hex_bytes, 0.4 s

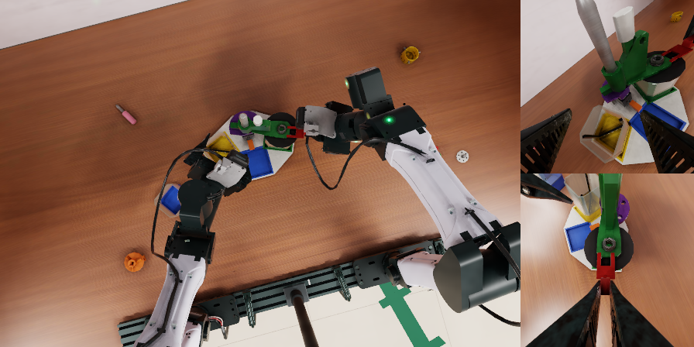R 115 781 127, -58 81 4, 8 0 100, 12. L -74 777 88, 26 47 84, 83 33 -44, 93. Camera 888, 0 100 4, 100 0 0

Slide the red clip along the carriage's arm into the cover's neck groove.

7D27C58268377EB822FFF7F48058027FD7FF807000
